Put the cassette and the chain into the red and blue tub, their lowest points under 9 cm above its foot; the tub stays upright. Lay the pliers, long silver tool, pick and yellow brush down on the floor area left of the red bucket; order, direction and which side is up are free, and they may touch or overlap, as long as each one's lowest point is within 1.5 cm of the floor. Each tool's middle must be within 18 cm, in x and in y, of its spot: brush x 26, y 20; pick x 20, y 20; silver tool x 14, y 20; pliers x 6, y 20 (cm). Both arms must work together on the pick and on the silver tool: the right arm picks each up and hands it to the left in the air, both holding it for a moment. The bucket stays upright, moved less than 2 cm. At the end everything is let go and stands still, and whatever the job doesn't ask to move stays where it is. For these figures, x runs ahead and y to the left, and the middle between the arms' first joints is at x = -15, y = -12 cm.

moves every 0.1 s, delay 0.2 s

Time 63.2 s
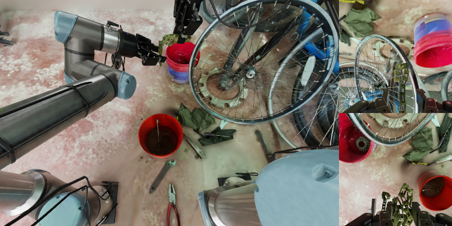C564 R509579357479597493531500405035 L498603364582550527469500595048

L501500501500500500460
L501500501500500500460
L501500501500500500460
hold
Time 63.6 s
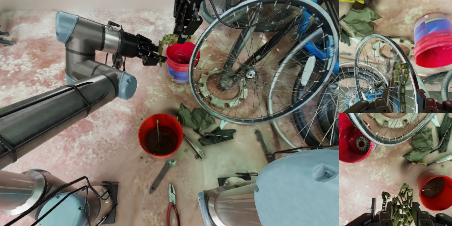C564 R509579357479597493531500405035 L498603364582550527469500595048

L501499500500500500466
L500499500500500500481
L500499500500500500490
L500499500500500500490
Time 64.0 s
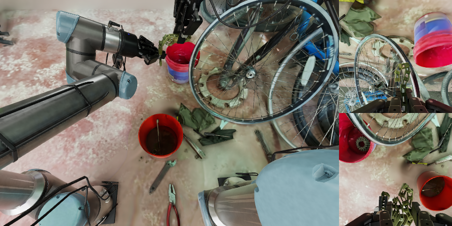C564 R509579357479597493531500405035 L499603364582550527469500595010

L500499500500500500490
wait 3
R501500500500500500532
R501500500500500500532
R500500500500500500532
R500500500500500500532
